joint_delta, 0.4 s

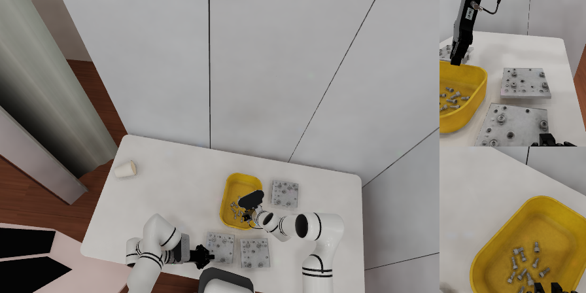R joints 103 83 -30 91 35 -12 -64, 410 -91 108, 38 19 -91, 54 -84 5, 16. L joints -77 -117 82 -85 57 92 5, 220 43 68, 14 -80 -59, -98 -18 1, 0. Camera 47 24 1359, 46 3 -89, 11 -99 2

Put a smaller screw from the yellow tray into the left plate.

R212436697455193502396499 L507532458499538466524500
